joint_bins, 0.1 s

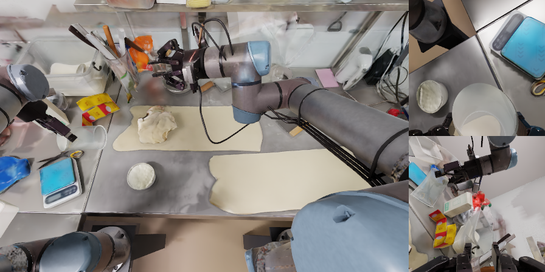R joints 101 -80 112 -176 -31 83, 492 139 388, 24 92 -31, 47 17 86, 30. L joints 100 -96 112 -92 -103 38, 349 466 216, -20 -26 -95, 41 86 -32, 78. Camera 63 -15 781, 46 1 -89, 1 -100 -1

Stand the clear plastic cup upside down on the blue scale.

128 128 128 128 128 128 88 131 133 127 137 143 112 110
